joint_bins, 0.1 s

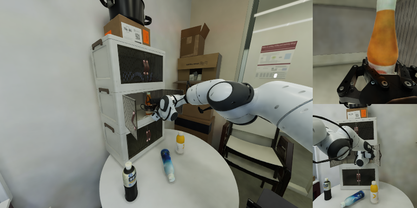R joints -23 67 35 -52 150 159 -4, 966 -67 364, 100 7 1, 7 -100 0, 61. Camera 164 339 612, 82 -51 -25, -53 -85 -1

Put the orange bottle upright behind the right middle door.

128 128 128 128 128 129 128 217
